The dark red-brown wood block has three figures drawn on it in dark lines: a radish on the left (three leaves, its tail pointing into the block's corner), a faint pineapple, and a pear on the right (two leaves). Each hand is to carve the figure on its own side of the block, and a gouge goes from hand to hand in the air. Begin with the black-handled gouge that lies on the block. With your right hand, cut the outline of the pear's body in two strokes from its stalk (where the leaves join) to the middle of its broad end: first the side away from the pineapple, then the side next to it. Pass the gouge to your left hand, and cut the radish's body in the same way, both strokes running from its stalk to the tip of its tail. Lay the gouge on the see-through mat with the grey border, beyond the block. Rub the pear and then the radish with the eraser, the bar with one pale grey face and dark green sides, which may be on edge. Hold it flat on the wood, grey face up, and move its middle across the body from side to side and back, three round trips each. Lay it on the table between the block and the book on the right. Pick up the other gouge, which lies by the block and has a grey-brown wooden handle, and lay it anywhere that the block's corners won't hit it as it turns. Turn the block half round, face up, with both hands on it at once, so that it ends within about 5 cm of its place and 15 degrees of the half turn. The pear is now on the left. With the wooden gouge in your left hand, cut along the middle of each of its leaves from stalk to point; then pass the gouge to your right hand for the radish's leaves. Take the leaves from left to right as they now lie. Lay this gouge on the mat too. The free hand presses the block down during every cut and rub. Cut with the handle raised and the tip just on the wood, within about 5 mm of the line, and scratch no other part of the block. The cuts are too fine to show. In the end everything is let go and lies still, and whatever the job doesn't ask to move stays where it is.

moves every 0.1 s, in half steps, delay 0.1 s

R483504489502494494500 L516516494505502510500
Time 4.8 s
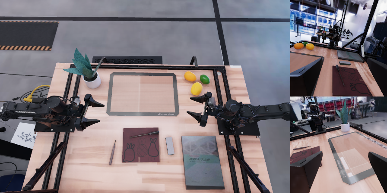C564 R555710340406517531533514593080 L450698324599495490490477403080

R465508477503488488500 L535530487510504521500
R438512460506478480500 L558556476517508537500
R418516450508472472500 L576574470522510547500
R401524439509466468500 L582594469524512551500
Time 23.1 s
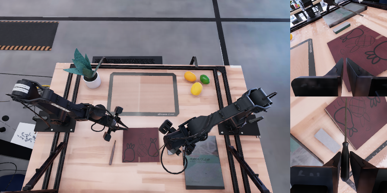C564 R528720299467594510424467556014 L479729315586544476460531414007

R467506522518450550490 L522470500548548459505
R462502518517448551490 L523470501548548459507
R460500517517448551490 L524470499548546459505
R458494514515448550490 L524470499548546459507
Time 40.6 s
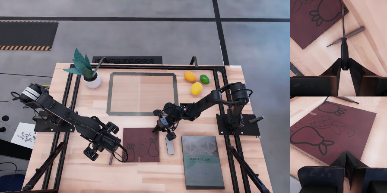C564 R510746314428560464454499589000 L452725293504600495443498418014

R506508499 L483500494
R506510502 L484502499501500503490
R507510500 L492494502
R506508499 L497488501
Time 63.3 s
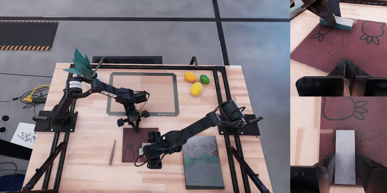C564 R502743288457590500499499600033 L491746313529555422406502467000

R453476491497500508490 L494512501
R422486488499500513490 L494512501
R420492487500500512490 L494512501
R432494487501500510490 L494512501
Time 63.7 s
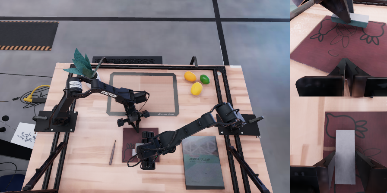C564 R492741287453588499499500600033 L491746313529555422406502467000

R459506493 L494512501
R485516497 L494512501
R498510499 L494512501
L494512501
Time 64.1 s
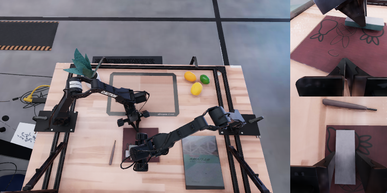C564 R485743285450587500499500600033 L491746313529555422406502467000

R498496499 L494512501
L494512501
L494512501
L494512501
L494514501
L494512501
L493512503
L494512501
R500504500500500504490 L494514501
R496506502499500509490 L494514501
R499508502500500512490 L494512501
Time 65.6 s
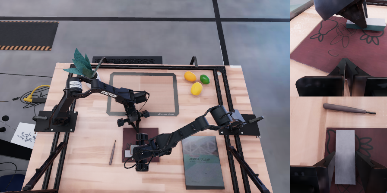C564 R484743285443582499498500600033 L491746313529555422406502467000

R480502501 L494512501
R480500501 L494512501
R480500501499500502490 L494512501
R481502500 L494512501
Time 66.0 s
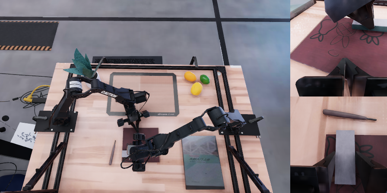C564 R480743285441581499498500600033 L491746313529555422406502467000

R488502500 L493512503
R486500500501502503490 L493512503
R483502501 L494514501
R482502498 L494512501
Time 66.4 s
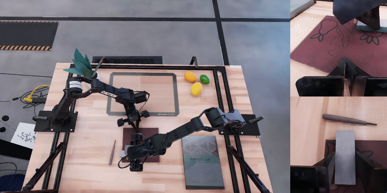C564 R477743285440580499499500600033 L491746313529555422406502467000

R481502500499500502490 L494512501
R481500500 L494514501
R481502500501498503490 L494512501
R479500499 L494512501
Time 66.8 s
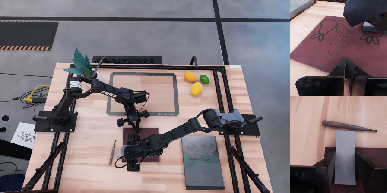C564 R473743285439579499499500600033 L491746313529555422406502467000

R488502500 L494512501
R503502499 L493512503
R516502501499500502490 L493512503
R522504502 L494512501
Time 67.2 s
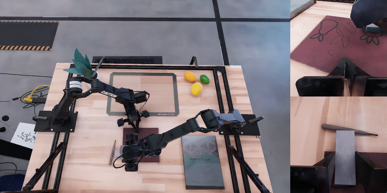C564 R472743285438579499498500600033 L491746313529555422406502467000

R522504500501500503490 L494514501
R521506501 L494514501
R522504500 L494512501
R522506500499500502490 L494512501
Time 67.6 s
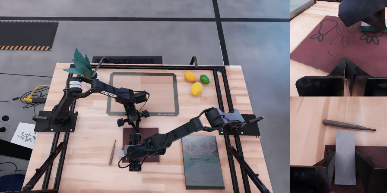C564 R475743285437577499498500600033 L491746313529555422406502467000

R514504500 L492514502
R514504500 L494512501
R521506501 L494512501
R523508501502500501490 L494512501
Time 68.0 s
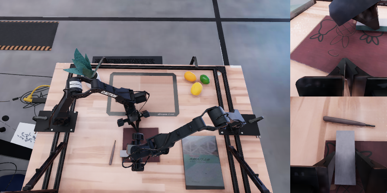C564 R478743285436576499498500600033 L491746313529555422406502467000

R522506500 L494514501
R524506499 L494512501
R523506501 L493514500
R523508501500502500490 L494512501
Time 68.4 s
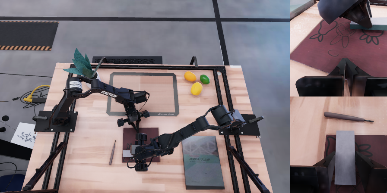C564 R482743285434575499498500600033 L491746313529555422406502467000

R519508500 L493512500
R502504501499500502490 L493512500
R488504500 L493514503
R484504499502500501490 L493514503
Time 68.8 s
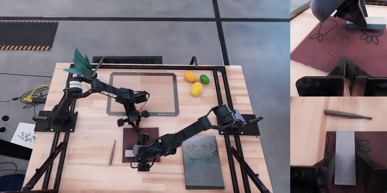C564 R484743285433575499499500600033 L491746313529555422406502467000

R481502500 L494512501
R480502501501500503490 L494512501
R480504501 L494512501
R480502501 L493514503
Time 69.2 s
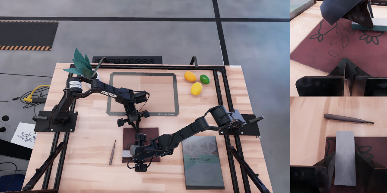C564 R480743285432574499499500600033 L491746313529555422406502467000

R486502500 L494512501
R486502500499500502490 L494512501
R483502501 L494512501
R481502500501500503490 L493514503
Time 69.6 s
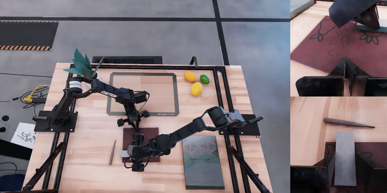C564 R477743285432573499499500600033 L491746313529555422406502467000

R479500499 L493512503
R481502500 L494512501
R481502500501500503490 L494514501
R480504501 L494512501
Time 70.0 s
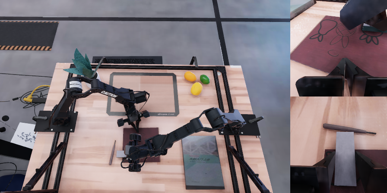C564 R473743285431572499499500600033 L491746313529555422406502467000

R488500500 L493512503
R504502500 L495512504
R516504501499500502490 L494514501
R521506501 L494512501
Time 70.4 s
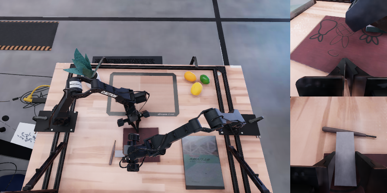C564 R472743285430571499499500600033 L491746313529555422406502467000

R521504501 L494512501
R523504501502500501490 L494512501
R523506501 L494512501
R522506500501500503490 L494512501
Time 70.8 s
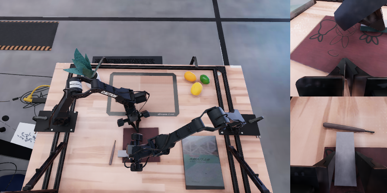C564 R475743285428570499499500600033 L491746313529555422406502467000

R513506501 L493512503
R516506501 L493512503
R521504501 L494514501
R523508501 L494512501
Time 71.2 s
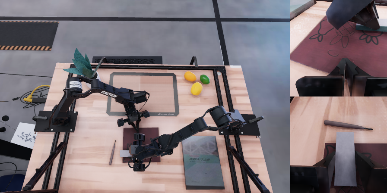C564 R478743285427568499498500600033 L491746313529555422406502467000

R522506500500500500490 L494512501
R523506501 L494512501
R523506501501500503490 L494512501
R522506500 L494512501
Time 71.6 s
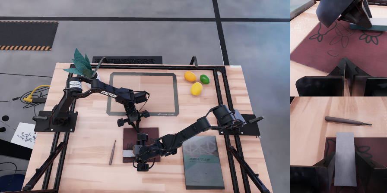C564 R482743285426568499499500600033 L491746313529555422406502467000

R519508500 L493512503
R504506500 L493514500
R490504501500500500490 L494514501
R482504498 L493512503
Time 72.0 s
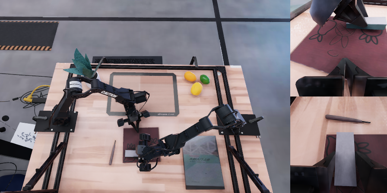C564 R484743285425567499499500600033 L491746313529555422406502467000

R481504500499500502490 L492512502
R481502500 L494514501
R480502501501500503490 L494514501
R478502500 L494512501
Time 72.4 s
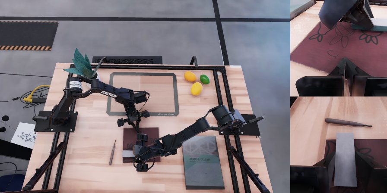C564 R480743285425566499499500600033 L491746313529555422406502467000

R485502497 L494512501
R486500500 L493512503
R484500499501500503490 L494512501
R480500501 L494514501
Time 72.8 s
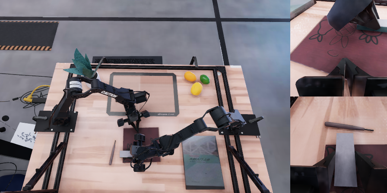C564 R477743285424565499499500600033 L491746313529555422406502467000

R480502501 L494512501
R480502501499500502490 L494512501
R481502500 L494512501
R481502500501500503490 L493512503
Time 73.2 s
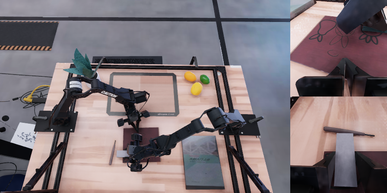C564 R473743285423564499499500600033 L491746313529555422406502467000

R487502501 L494512501
R503504499 L494514501
R516504501499500502490 L494512501
R522504500 L493512503
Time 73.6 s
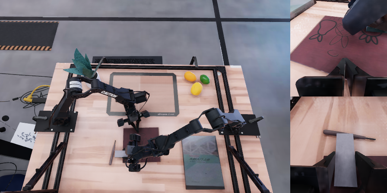C564 R472743285422562499499500600033 L491746313529555422406502467000

R521506501 L493512503
R522506500502500501490 L494512501
R523504501 L494514501
R523504501499500502490 L494512501
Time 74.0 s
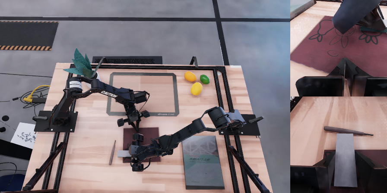C564 R475743285421561499499500600033 L491746313529555422406502467000

R516506501 L494512501
R513506501 L494512501
R519506500502500501490 L493512503
R523506501 L493512503
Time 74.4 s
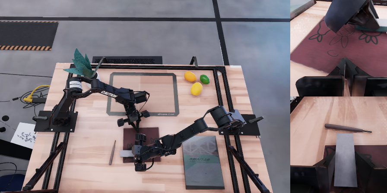C564 R478743285420560499499500600033 L491746313529555422406502467000

R523506501 L494512501
R523508501500500500490 L494514501
R522506500 L494512501
R522508502499500502490 L494512501
